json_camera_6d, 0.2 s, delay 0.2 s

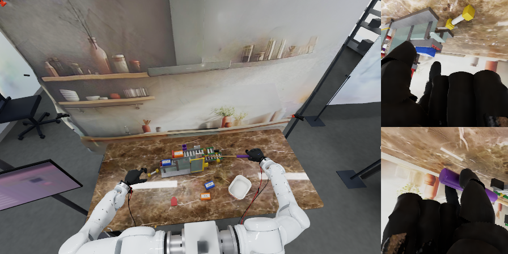R 431 217 1268, -54 34 77, 2 92 -39, 19, tips 12 -129 205, 18 -157 188, -24 -127 100, -12 -129 91, 9 -120 82. L -309 337 1163, 75 25 61, -16 -83 54, 37, tips -30 120 204, -17 161 197, -28 125 101, -16 122 93, 2 118 86. Camera 1237, -2 -66 -75
{"right": {"position": [0.431, 0.217, 1.268], "rotation": [0.842, 0.196, 0.502, 0.021, 0.919, -0.394], "gripper": 0.019, "thumb": [0.012, -0.129, 0.205], "index": [0.018, -0.157, 0.188], "middle": [-0.024, -0.127, 0.100], "ring": [-0.012, -0.129, 0.091], "little": [0.009, -0.120, 0.082]}, "left": {"position": [-0.309, 0.337, 1.163], "rotation": [-0.641, 0.502, 0.581, -0.161, -0.828, 0.537], "gripper": 0.037, "thumb": [-0.030, 0.120, 0.204], "index": [-0.017, 0.161, 0.197], "middle": [-0.028, 0.125, 0.101], "ring": [-0.016, 0.122, 0.093], "little": [0.002, 0.118, 0.086]}}

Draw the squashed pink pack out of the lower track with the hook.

{"right": {"position": [0.413, 0.203, 1.281], "rotation": [0.843, 0.194, 0.501, 0.018, 0.922, -0.387], "gripper": 0.000, "thumb": [0.012, -0.129, 0.205], "index": [0.018, -0.157, 0.188], "middle": [-0.024, -0.127, 0.100], "ring": [-0.012, -0.129, 0.091], "little": [0.009, -0.120, 0.082]}, "left": {"position": [-0.334, 0.332, 1.173], "rotation": [-0.542, 0.659, 0.522, -0.257, -0.721, 0.644], "gripper": 0.040, "thumb": [-0.030, 0.120, 0.204], "index": [-0.017, 0.161, 0.197], "middle": [-0.028, 0.125, 0.101], "ring": [-0.016, 0.122, 0.093], "little": [0.002, 0.118, 0.086]}}
